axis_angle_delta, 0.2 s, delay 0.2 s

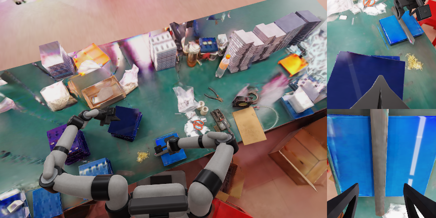R 292 -83 100, 0 -1 -100, 96 30 0, 58. L 427 226 308, -6 -74 -67, -100 8 0, 0. Camera 48 -16 1354, 38 -2 -92, -5 -100 0

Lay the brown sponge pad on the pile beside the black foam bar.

right position: 1.6 -3.9 1.3; rotation: -0.79 -0.45 0.41 1.7; gripper: 6.0
left position: 0.0 0.0 0.0
